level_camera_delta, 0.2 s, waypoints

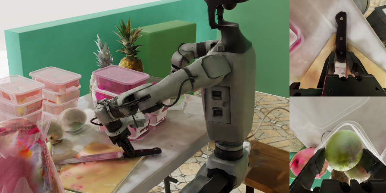R 120 601 1571, -5 97 22, -69 13 -71, 72. L -43 621 1142, 44 89 12, 28 0 -96, 26. Camera 640, 0 36 93, 100 0 0

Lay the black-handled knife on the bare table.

R500500500500500500510 L506491498500500500474
